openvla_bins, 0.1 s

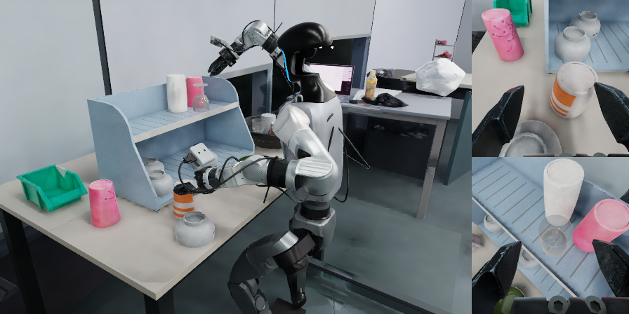R -88 -300 1234, -76 64 15, -13 -37 92, 76. L -127 70 915, -73 17 66, 59 -32 74, 74. Camera 528, 0 -93 -37

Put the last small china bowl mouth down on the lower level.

128 128 128 128 128 128 232 132 130 123 128 132 130 226
